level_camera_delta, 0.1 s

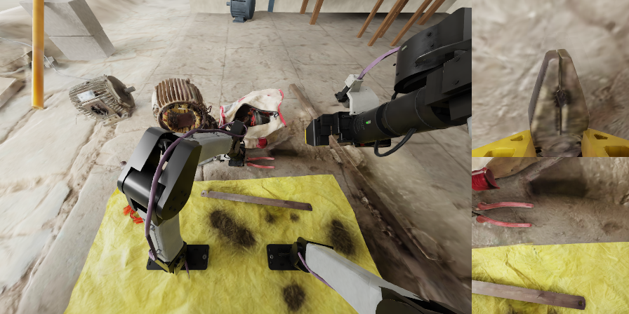R 244 263 220, -3 89 46, 100 2 2, 94. L 27 561 327, 28 93 23, 9 -26 96, 25. Camera 582, 0 85 52, 100 0 0

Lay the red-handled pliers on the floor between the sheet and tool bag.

R500500500500500500501 L501511498499501500475
